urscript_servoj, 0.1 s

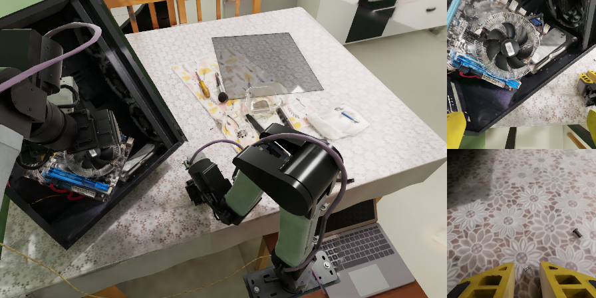R joints 30 98 20 40 13 9, 324 -62 13, 78 18 -60, 24 -97 2, 19. L joints -16 77 98 -82 -7 -15, 276 145 315, 49 -2 -87, 0 -100 2, 94. Camera -124 -5 719, 59 -18 -78, -30 -95 -1
servoj([0.5275, 1.7130, 0.3516, 0.7003, 0.2330, 0.1586]) # right
rq_move(204) # right
servoj([-0.2844, 1.3406, 1.7099, -1.4374, -0.1201, -0.2555]) # left
rq_move(0) # left

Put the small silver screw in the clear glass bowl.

servoj([0.5228, 1.7393, 0.3722, 0.7126, 0.2277, 0.1555]) # right
